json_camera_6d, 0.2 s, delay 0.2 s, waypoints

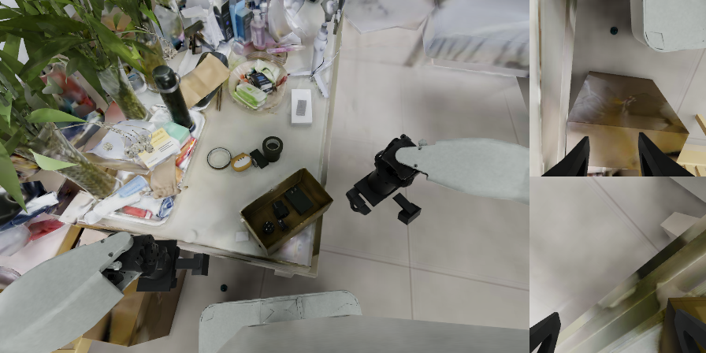R 267 56 688, 0 44 90, -82 52 -26, 89. L -222 223 619, 0 46 89, 0 89 -46, 39. Base. Head -6 63. Camera 1158, 1 -45 -90
{"right": {"position": [0.267, 0.056, 0.688], "rotation": [0.577, 0.732, -0.361, -0.817, 0.517, -0.256], "gripper": 0.089}, "left": {"position": [-0.222, 0.223, 0.619], "rotation": [1.000, -0.003, 0.004, 0.004, 0.887, -0.462], "gripper": 0.039}, "base": [0.000, 0.000, 0.000], "head": [-0.103, 1.107]}

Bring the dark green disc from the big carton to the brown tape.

{"right": {"position": [0.266, 0.056, 0.687], "rotation": [0.578, 0.734, -0.358, -0.816, 0.517, -0.257], "gripper": 0.090}, "left": {"position": [-0.222, 0.223, 0.619], "rotation": [1.000, -0.003, 0.013, 0.008, 0.885, -0.466], "gripper": 0.039}, "base": [-0.007, -0.006, 0.000], "head": [-0.102, 1.107]}
